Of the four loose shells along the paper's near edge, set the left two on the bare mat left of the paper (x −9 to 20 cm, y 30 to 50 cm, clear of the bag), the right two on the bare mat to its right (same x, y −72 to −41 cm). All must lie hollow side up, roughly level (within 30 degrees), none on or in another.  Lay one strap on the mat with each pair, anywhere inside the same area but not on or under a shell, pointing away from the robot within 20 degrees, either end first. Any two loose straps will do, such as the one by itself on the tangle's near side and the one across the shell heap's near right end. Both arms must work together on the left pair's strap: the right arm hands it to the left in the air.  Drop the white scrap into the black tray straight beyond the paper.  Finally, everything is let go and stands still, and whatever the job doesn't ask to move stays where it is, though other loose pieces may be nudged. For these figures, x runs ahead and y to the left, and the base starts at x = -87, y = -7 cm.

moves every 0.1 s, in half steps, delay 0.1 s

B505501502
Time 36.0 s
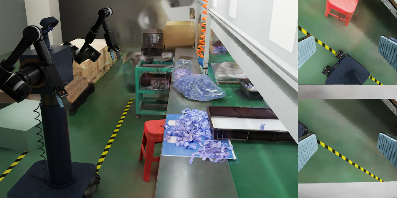C520 R405631574530595495549480415085 L439632821527596495552482416087 E500537

B510501501
B515501500
B518502500
B519502500
B519502500
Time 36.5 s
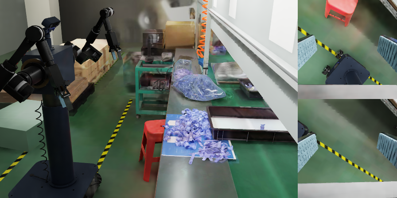C520 R408631574530595495549480415085 L442632821527596495552482416086 E500537

B519502501
B519502501
B519502500
B519502500
B519502500
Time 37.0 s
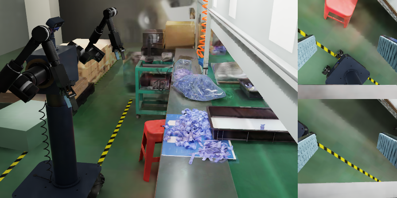C520 R414631573530595495549480415085 L448632820527596495552482416086 E500537

B519502500
B519503500
B519503501
B519503500
B519502500
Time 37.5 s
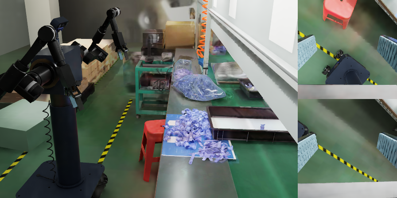C520 R420631573530595495549480415085 L454632820527596496552482416086 E500537

B519502500
B519502500
B519502501
B519502501
B519502500
